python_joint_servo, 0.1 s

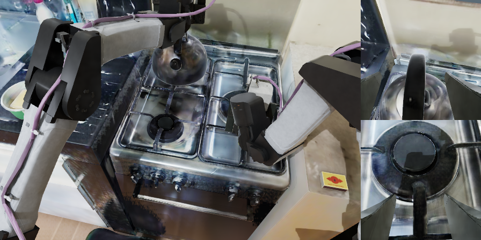R joints 33 121 41 48 38 22, 405 -165 -32, 89 -17 -42, -19 -98 -1, 67. L joints -30 141 122 10 -32 -3, 638 38 188, 99 3 -14, 3 -100 -3, 87. Camera -80 8 548, 64 3 -77, 3 -100 -1
right.servo_j([0.568, 2.113, 0.708, 0.840, 0.672, 0.388])
right.gripper.move(0.067)
left.servo_j([-0.531, 2.461, 2.126, 0.176, -0.553, -0.057])
left.gripper.move(0.087)

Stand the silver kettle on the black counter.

right.servo_j([0.571, 2.115, 0.706, 0.838, 0.670, 0.386])
right.gripper.move(0.066)
left.servo_j([-0.530, 2.466, 2.127, 0.186, -0.547, -0.055])
